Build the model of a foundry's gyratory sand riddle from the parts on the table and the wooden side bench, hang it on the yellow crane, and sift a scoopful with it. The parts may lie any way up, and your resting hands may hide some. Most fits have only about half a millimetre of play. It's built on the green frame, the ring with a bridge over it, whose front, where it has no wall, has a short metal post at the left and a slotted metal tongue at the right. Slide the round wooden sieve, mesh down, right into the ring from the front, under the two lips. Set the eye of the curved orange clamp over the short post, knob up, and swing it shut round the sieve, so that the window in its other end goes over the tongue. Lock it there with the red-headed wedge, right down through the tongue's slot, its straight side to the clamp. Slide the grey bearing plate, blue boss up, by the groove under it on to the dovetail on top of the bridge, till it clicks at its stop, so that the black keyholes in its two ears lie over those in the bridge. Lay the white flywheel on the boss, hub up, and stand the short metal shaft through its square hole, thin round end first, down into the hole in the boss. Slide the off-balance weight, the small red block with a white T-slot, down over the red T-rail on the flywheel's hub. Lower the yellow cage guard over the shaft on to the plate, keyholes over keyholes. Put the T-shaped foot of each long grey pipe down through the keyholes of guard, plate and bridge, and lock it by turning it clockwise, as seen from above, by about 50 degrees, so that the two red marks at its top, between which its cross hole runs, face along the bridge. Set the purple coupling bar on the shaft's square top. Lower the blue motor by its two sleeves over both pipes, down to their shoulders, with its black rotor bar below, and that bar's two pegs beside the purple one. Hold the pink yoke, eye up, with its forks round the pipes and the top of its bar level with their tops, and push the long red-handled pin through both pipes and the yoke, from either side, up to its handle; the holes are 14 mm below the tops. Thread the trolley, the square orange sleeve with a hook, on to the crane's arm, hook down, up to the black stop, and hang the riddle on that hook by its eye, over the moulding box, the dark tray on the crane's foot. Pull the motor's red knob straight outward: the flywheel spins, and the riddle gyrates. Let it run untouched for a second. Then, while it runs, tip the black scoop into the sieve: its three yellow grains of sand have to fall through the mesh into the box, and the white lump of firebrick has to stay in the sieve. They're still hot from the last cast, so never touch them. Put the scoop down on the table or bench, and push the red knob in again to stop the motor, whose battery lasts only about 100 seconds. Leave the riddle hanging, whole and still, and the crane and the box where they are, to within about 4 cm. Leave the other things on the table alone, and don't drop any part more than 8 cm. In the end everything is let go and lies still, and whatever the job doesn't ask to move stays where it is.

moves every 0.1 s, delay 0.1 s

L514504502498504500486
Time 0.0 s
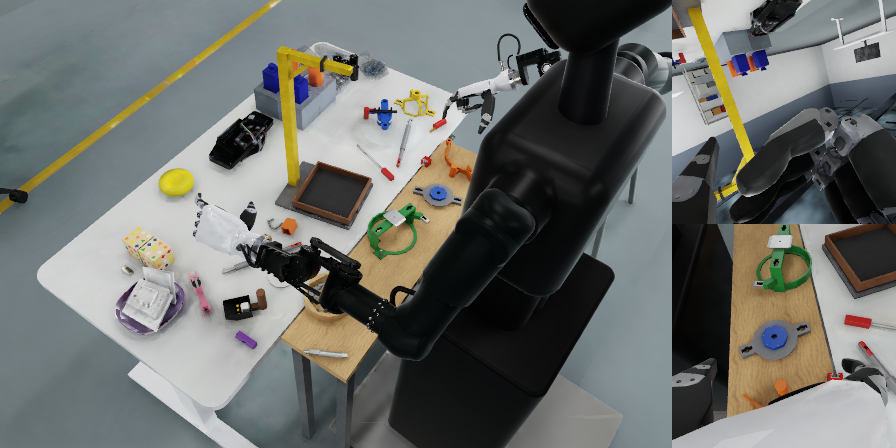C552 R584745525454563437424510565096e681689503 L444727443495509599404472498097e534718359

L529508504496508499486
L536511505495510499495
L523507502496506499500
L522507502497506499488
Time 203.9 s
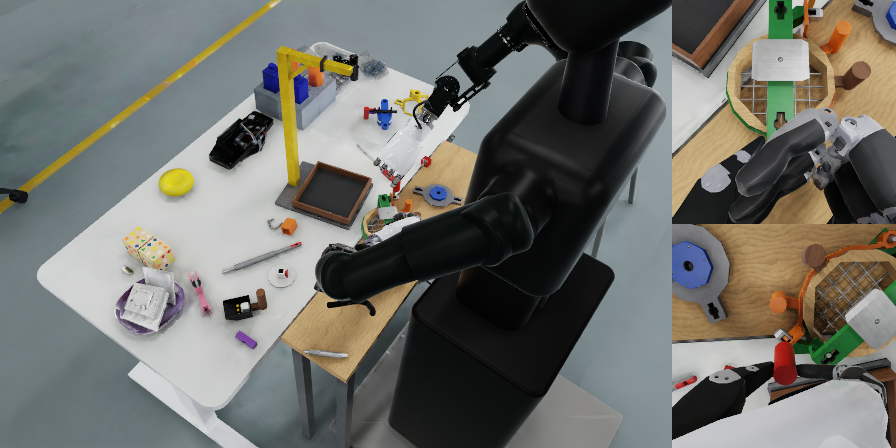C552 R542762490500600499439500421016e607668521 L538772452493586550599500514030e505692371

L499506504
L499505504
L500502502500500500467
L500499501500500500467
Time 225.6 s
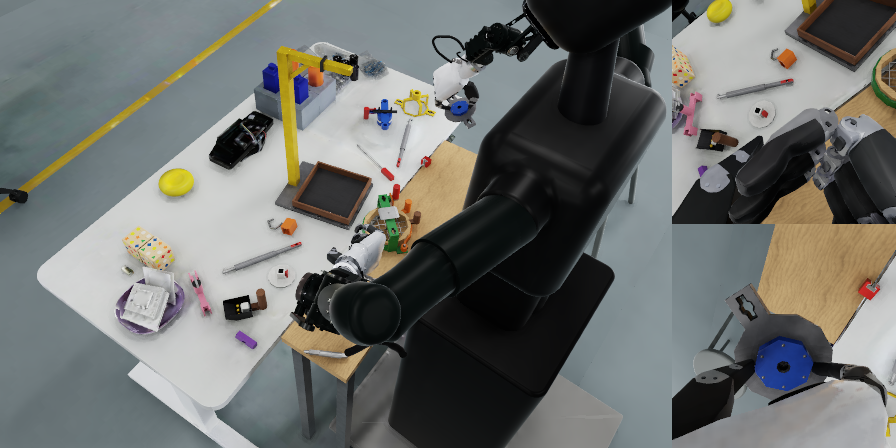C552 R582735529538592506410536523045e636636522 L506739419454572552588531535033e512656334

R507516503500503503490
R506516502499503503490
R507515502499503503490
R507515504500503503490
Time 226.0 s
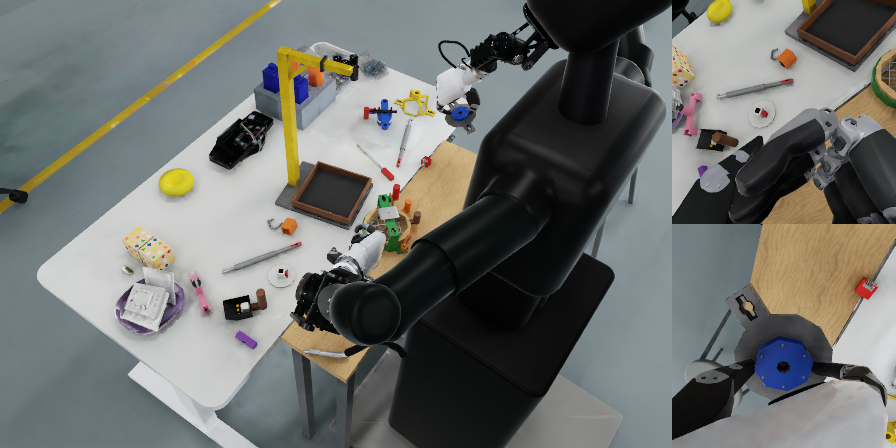C552 R583741530533594504409531527045e638640524 L506739419454572552588531535033e512656334

R507516504500503503490
R507516503499503504490e507514505
R507515503499503504490e508514504
R508516504499504503490
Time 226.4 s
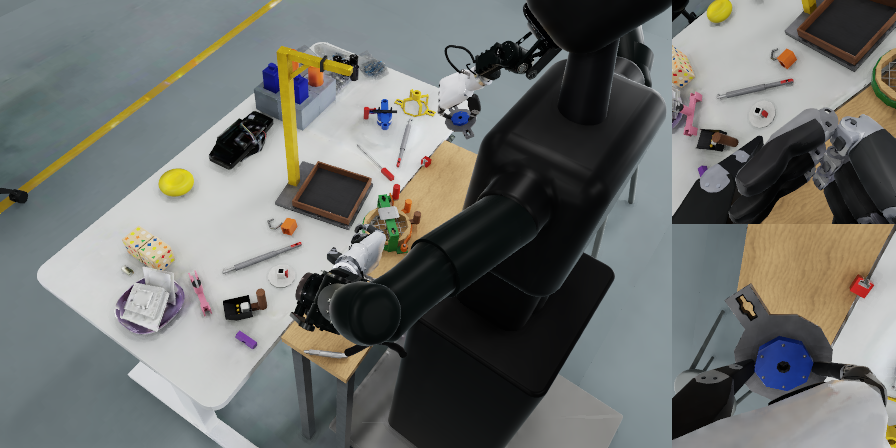C552 R585746532527596504408525530045e639644525 L506739419454572552588531535033e512656334

R507516504500504503490
R507515504500503503490
R507516502499502503490
R506515503500503503490
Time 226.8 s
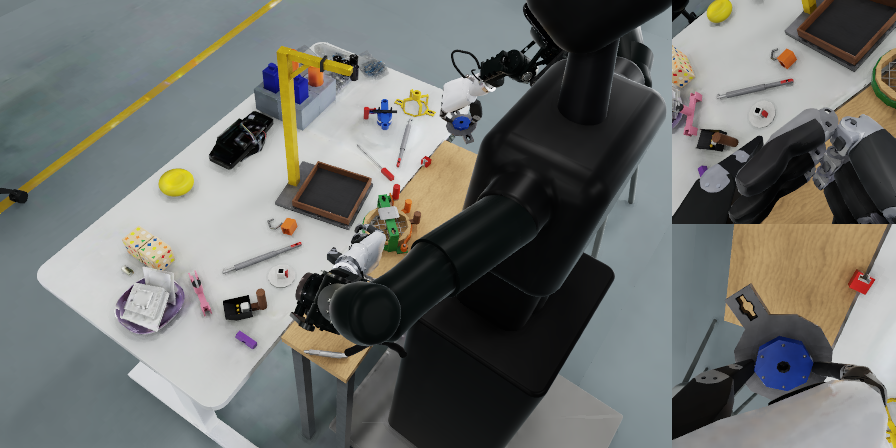C552 R586752533522598502408520533045e640648526 L506739419454572552588531535033e512656334

R507516504500503503490
R507516503500502503490
R508516503500503503490
R507516502499503503490e506516502
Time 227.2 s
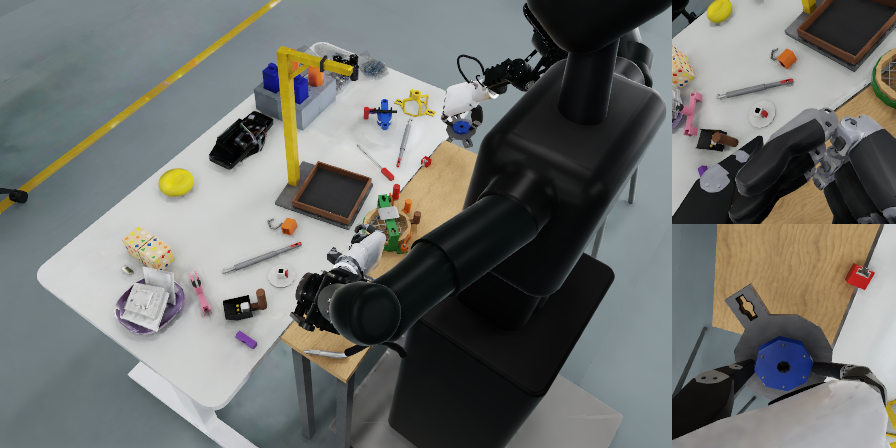C552 R588757535516599502408514537045e640652527 L506739419454572552588531535033e512656334

R507516503499503503490e507516502
R511517504499503503490
R508516503500503503490
R507516503500503503490
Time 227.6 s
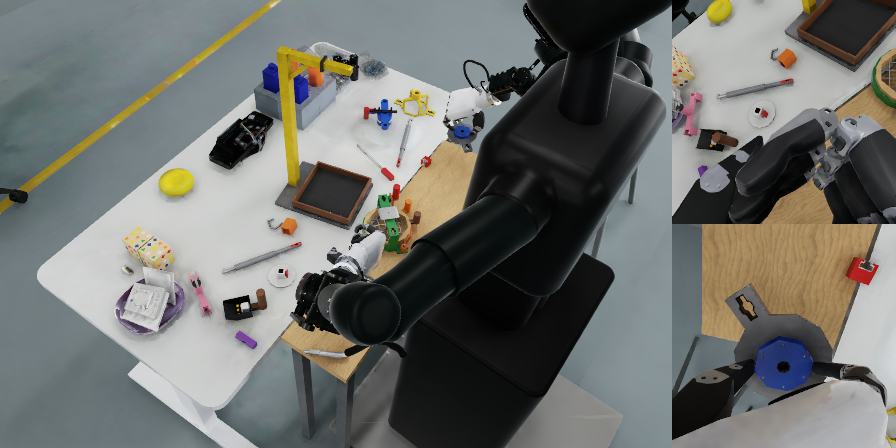C552 R590763537510599501409509540045e642658528 L506739419454572552588531535033e512656334

R506516502500502503490
R506514502500503503490
R505513501499502503490e507515500
R504512502499502503490e509514499
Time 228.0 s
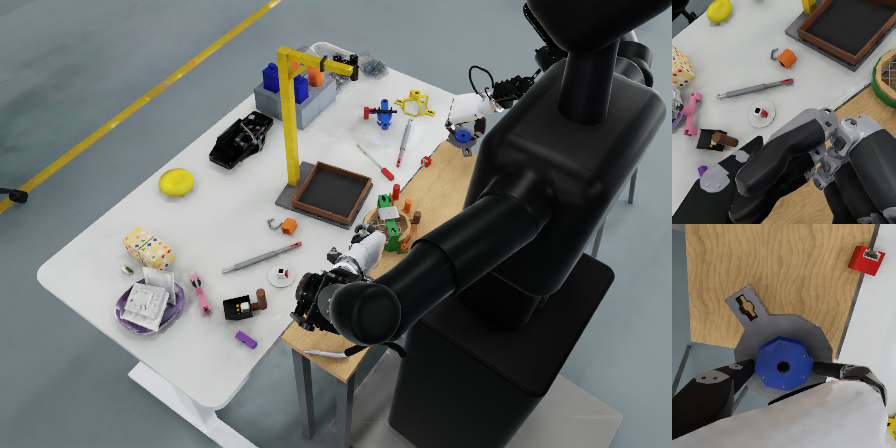C552 R591768538505600502410504543045e641663528 L506739419454572552588531535033e512656334

R509511502
R507509501500502501490
R502508501
R503509500
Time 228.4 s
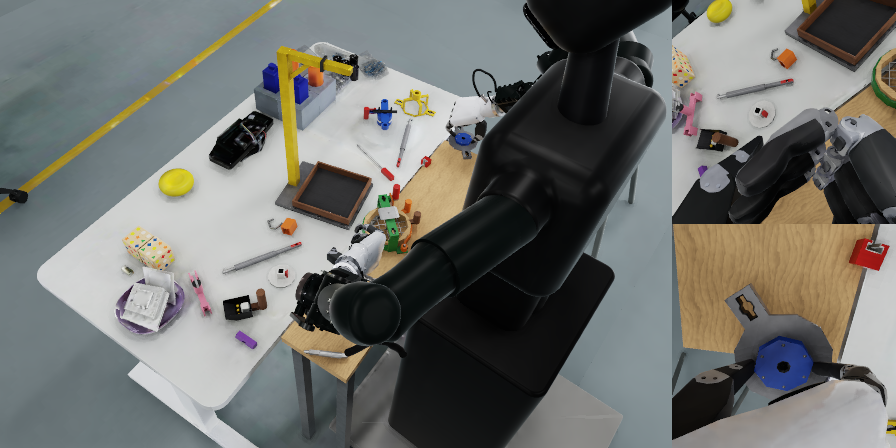C552 R592771539502600501411501545045e644667528 L506739419454572552588531535033e512656334

R502508500500501501490e508511498
R502505500e511509498
R510509499
R504507500
